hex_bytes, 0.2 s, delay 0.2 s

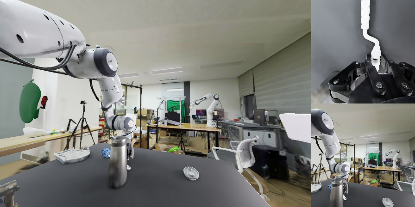R -219 366 673, -7 98 -19, 63 19 75, 30. Camera 382, 0 -8 100, 100 -1 0

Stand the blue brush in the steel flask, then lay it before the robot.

7EB7D2765800800800FFD
